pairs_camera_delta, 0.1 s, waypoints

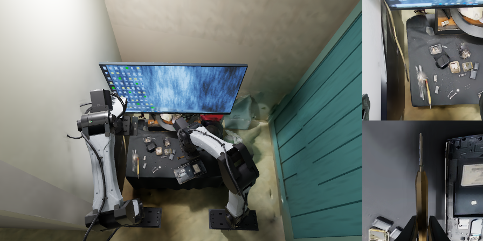R 34 167 980, -4 51 86, 34 81 -47, 12. L -226 20 759, -1 5 100, 100 3 0, 98. Camera 982, 2 -53 -85

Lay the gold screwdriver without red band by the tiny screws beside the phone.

R: position x=-63 y=+25 z=-5 rotation rx=-1.7 ry=-0.1 rz=-3.0 grip=-12 | L: position x=+0 y=+0 z=+0
